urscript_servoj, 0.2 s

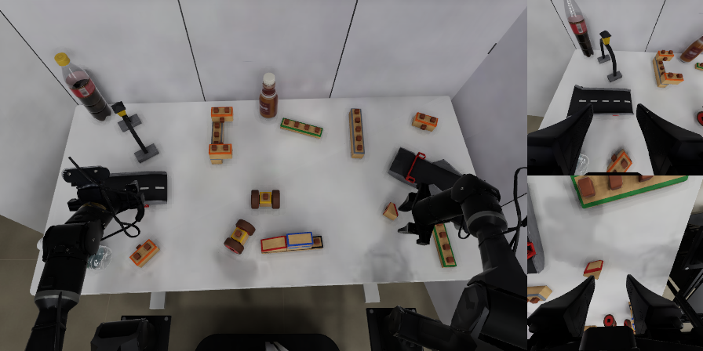R joints -22 83 -51 16 63 72, 244 -343 67, 8 23 -97, -98 21 -4, 51. L joints 5 57 -44 2 33 -3, 300 330 182, 73 6 -69, 8 -100 -1, 68. Camera 2 13 852, 43 -1 -90, -2 -100 0
servoj([-0.3815, 1.4413, -0.8874, 0.2754, 1.1054, 1.2580]) # right
rq_move(125) # right
servoj([0.0815, 0.9863, -0.7703, 0.0349, 0.5822, -0.0583]) # left
rq_move(82) # left

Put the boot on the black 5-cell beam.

servoj([-0.4830, 1.4881, -0.9072, 0.4421, 1.1233, 1.2372]) # right
rq_move(122) # right
rq_move(81) # left
